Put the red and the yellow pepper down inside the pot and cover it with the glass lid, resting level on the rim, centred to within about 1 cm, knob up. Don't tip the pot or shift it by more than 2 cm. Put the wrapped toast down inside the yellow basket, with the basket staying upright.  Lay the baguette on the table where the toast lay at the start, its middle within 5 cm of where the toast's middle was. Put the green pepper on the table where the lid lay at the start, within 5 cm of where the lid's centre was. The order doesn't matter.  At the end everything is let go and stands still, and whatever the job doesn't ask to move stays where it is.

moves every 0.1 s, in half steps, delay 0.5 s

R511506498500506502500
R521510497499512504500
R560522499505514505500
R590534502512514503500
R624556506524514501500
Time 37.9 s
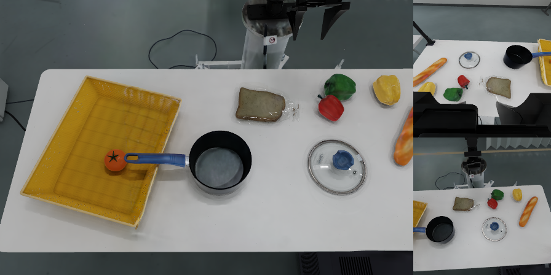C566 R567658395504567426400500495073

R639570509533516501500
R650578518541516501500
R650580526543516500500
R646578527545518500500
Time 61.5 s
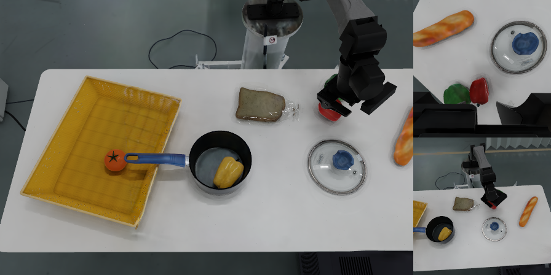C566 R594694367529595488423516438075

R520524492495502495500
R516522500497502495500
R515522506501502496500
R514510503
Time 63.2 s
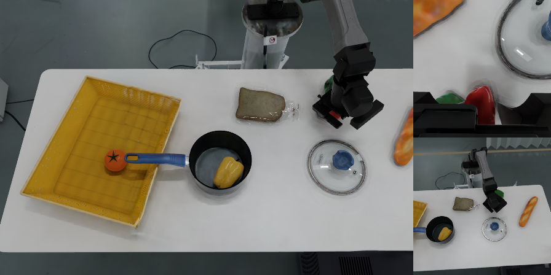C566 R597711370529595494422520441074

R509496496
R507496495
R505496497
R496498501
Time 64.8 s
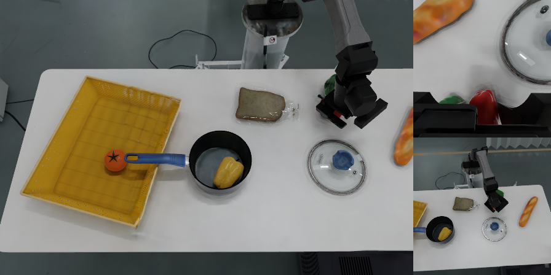C566 R600711369532594493423522440074

R504498499
R504498499
R504494499500500498460
R504488501500500498460
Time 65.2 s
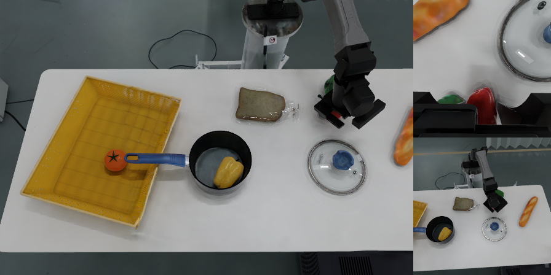C566 R598711369531595493422521441074

R503470507502500500460
R500450510504500501460
R490418491494502499460
R482398471482504498460
R443396442469514499490
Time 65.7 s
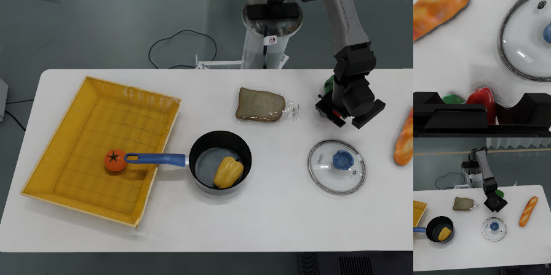C566 R598711370531595493422522441060

R407396423459524499490
R371396401446536502490
R351396382437544506490
R346402377430548511490
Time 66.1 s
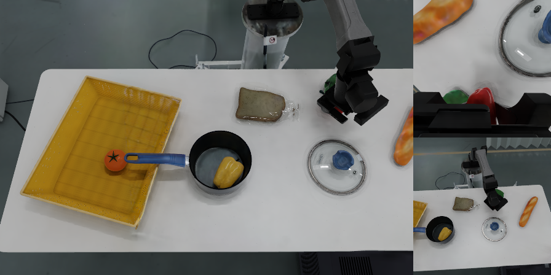C566 R598705370531595494422522441059

R348412377429550513490
R350430386433552515490
R347438387434552518490
R344446391437552523490
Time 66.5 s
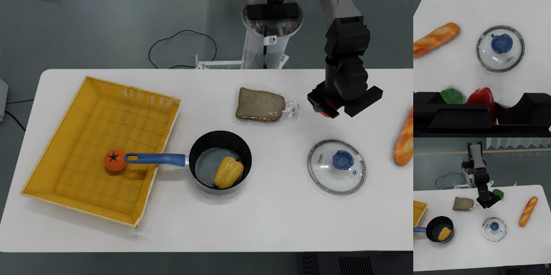C566 R583690360529592473415512449059

R342444392441550525490
R343442397444546528490
R345448399448542529490
R350468400455536529490
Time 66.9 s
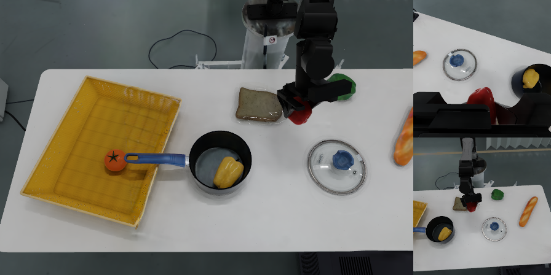C566 R557679346511581442404493472059

R354486403463530528490
R374502416472522524490
R393504428477516521490
R420512445482510516490
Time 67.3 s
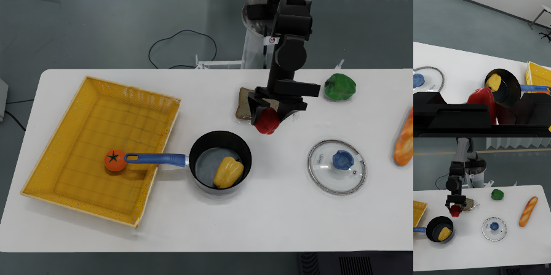C566 R533672335486564424403477499059

R440516456487506513490
R464528467494504509490
R480540473501502504490
R490538479
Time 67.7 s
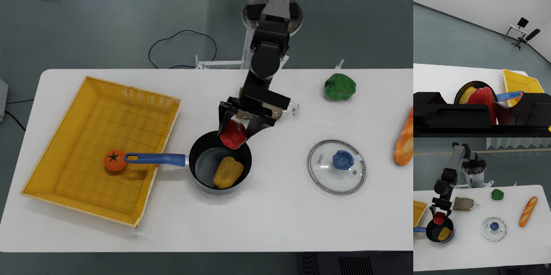C566 R511669323466547419408466519059

R495532485
R498532491
R497530493
R498530491
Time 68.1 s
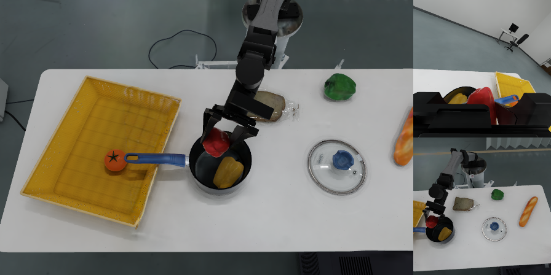C566 R502671319460541418411462524059

R498530491
R497528493
R501522496
R500510498
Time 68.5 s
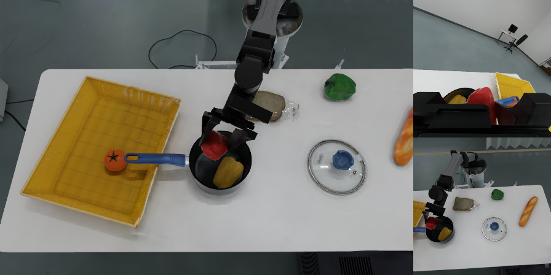C566 R501672317460541418411462525059

hold
hold
R502496498
hold
hold
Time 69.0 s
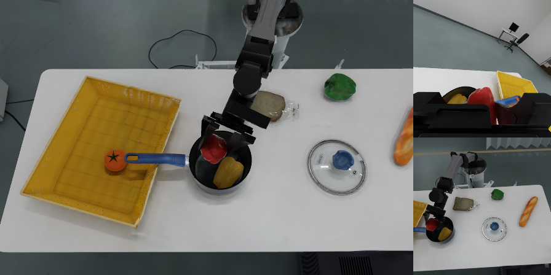C566 R501675317460542419411462524059

hold
R490520508505510503490
R482544516511520507490
R481570522517526506490
R488594524521528505490
R503606515522518501490
R513610505519508496490
R516594504516502493490
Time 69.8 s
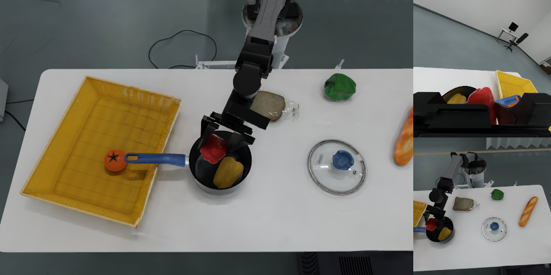C566 R500676317458542420412461526058

R511578505514500493490
R507562506510502494490
R505552505510502494490
R505544507507502495490
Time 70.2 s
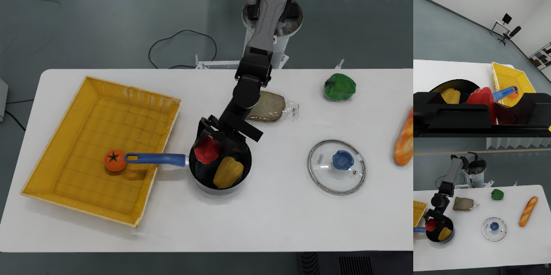C566 R496687320447547429417455532058

R503540507507502495490
R503532507505502495490
R503532505505502495490
R503530505
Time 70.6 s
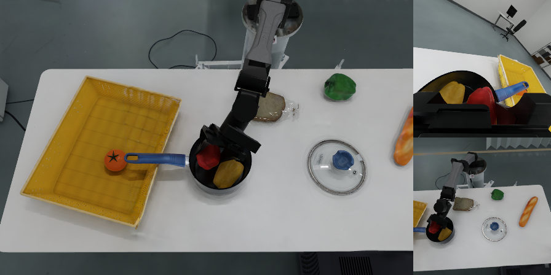C566 R497695320448551432416454529058

R503530505
R505530505505502495490
R505528505
R505522505503500497514
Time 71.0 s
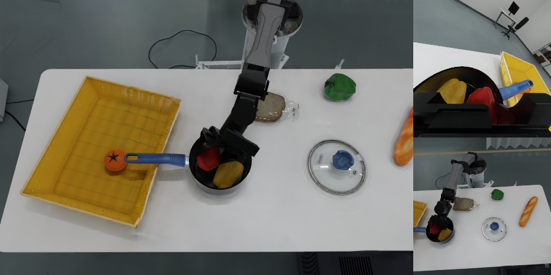C566 R497698320448553433416454529058

R503516505501500496511
R508494502498500498513
R514474501497498497500
R519450498492496498505
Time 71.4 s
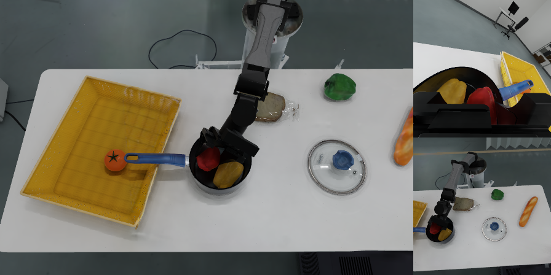C566 R497699320448553433416454529058

R524428495488494497505
R528402496484494500500
R528380494481494502500
R528376494479494501500
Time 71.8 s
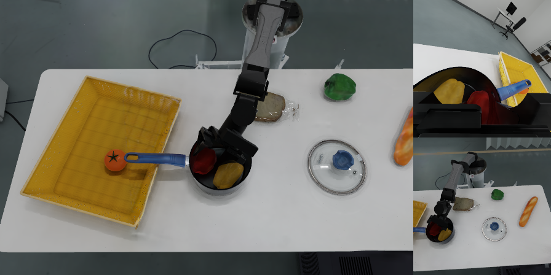C566 R496698320447552433417454530069

R525378491479494501500
R520404492484496500500
R517428496488496499500
R517442498490496500500
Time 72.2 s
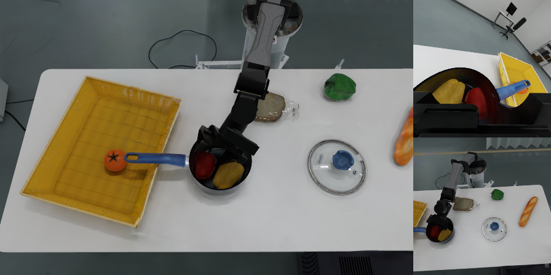C566 R497696320447552433417454530073

R519452498492496498500
R519452498492496498500
R519452498492496500500
R517450498490496500500
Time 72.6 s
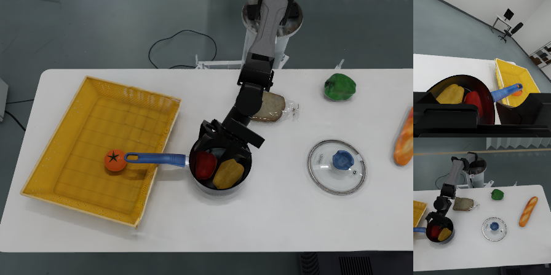C566 R498688320447548430417455532073

R517450498490496500500
R515450495490496500500
R510452492489496502500
R506468493492498500500
R499490496
R496506499
